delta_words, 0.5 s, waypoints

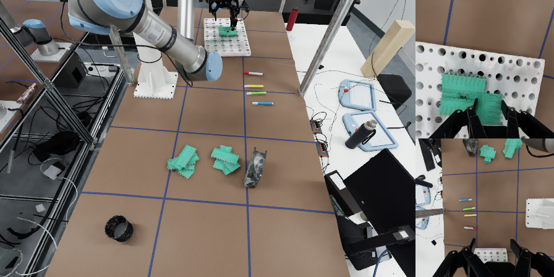R 95 550 1150, 13 99 4, -99 12 8, 87. L 208 887 1718, -9 99 -6, 12 -5 -99, 60. Camera 1004, 1 82 58, 100 -1 0

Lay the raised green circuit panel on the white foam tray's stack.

R left 1 up 1 tipaway 0 open 1 L left 16 down 12 away 41 tipnear 1 cw 5 close 33
